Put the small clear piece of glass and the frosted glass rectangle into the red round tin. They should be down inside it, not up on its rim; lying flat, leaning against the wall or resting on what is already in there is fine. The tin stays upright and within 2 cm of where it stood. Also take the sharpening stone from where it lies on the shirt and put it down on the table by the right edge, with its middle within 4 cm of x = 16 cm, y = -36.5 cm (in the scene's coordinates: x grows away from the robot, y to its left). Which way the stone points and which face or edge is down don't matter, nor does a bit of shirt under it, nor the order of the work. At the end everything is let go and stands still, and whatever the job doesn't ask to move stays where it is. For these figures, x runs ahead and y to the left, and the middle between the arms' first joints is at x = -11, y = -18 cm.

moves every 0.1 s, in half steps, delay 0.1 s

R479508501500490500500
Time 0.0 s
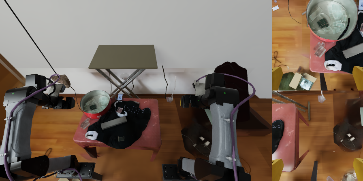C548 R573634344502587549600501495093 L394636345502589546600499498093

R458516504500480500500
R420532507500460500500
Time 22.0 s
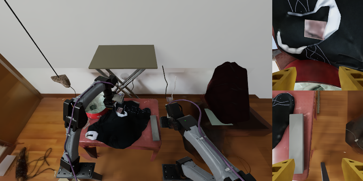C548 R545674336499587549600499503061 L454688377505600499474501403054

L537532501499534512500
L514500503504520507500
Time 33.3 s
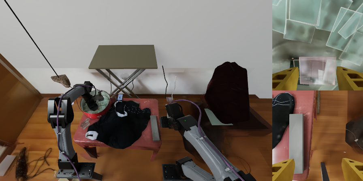C548 R545674336499587549600499503061 L408704384509600504557498418048

L491492496
L493492496
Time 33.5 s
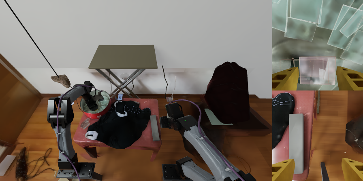C548 R545674336499587549600499503061 L408704384508600504557499418048

L497492495
L499492496
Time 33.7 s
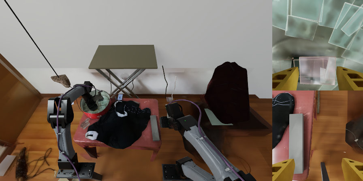C548 R545674336499587549600499503061 L407704384507600504557499418048

L499492496
L501492496
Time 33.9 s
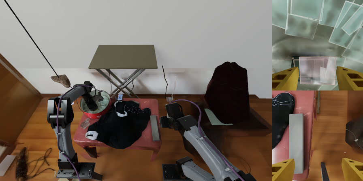C548 R545674336499587549600499503061 L407704384506600504558499418048

L501492496
L500492498
L502494499
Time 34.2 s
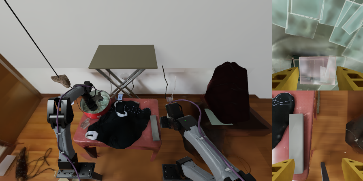C548 R545674336499587549600499503061 L407704383506600504558499418048

L502494499
L504494499
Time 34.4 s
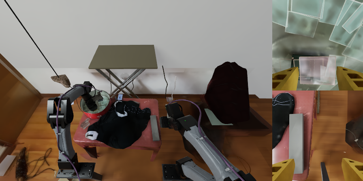C548 R545674336499587549600499503061 L407704383506600503558499419048

L504494501
L504494501
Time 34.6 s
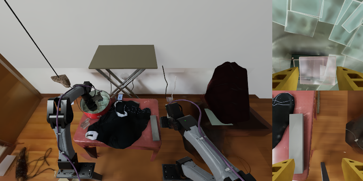C548 R545674336499587549600499503061 L407704383506600503558498419048

L503494503
L503496505
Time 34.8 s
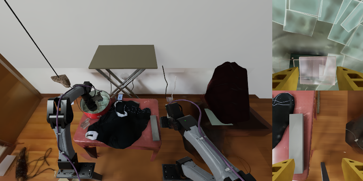C548 R545674336499587549600499503061 L407704383506600502558498419048

L503496505502502499514
L503496505502502499513
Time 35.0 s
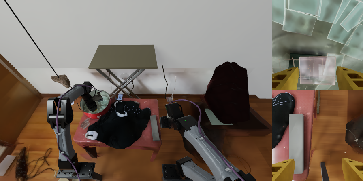C548 R545674336499587549600499503061 L407704382506600502558498419052

L502496507502502499508
L502496507
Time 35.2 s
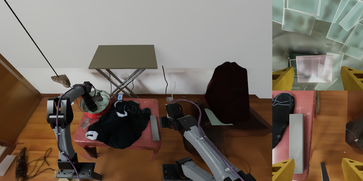C548 R545674336499587549600499503061 L407704382506600502558498419060

L502496507
L502496507
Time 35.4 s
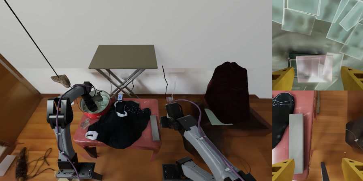C548 R545674336499587549600499503061 L407704382506600502558498419060

L502476507
L502454507
L502418507
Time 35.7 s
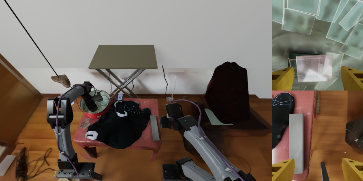C548 R545674336499587549600499503061 L407703382506600502558498419060

L503392505
L495376495506500493500
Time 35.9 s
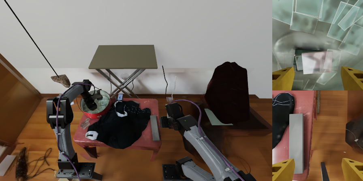C548 R545674336499587549600499503061 L407695384506600504558499419060

L490374481507500489500
L479386468510502476500
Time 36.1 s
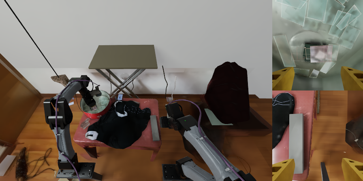C548 R545674336499587549600499503061 L406685385508599508559502419060

L476398465517504463500
L481424470517506463500
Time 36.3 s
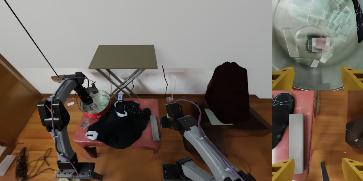C548 R545674336499587549600499503061 L401674382516598514561502421060

L493446478516508467500
L512482484508510477500
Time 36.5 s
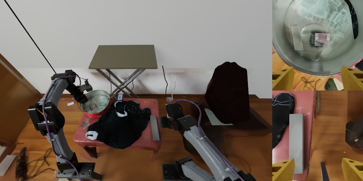C548 R545674336499587549600499503061 L398668381520596519562503421060

L521506491500512484500
L521514497499510489500
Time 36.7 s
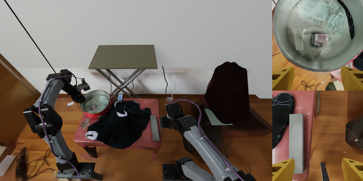C548 R545674336499587549600499503061 L399667380524595520561501420060

L517512498498508493500
L515514499498506493500
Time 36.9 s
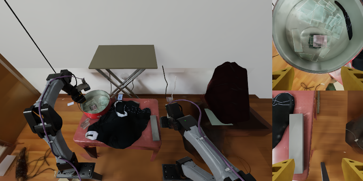C548 R545674336499587549600499503061 L399667380525595520560501420060

L513514499498506493500
L511514499497506495500
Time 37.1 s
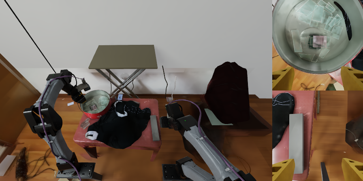C548 R545674336499587549600499503061 L400667380526594520559500419060

L508512500
L506510501
